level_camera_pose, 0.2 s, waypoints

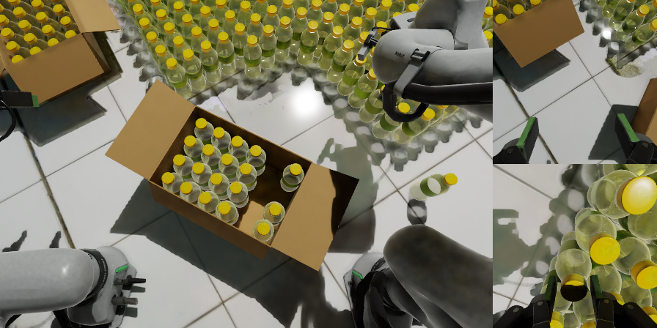R 355 761 426, 1 100 0, 47 0 88, 45. L -486 555 297, 3 90 44, 100 -4 1, 90. Camera 925, -3 96 28, 100 3 0
R589690356501600500547500588045 L378639324503590544600496501090

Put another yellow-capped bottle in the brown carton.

R589690356500600500548500588000
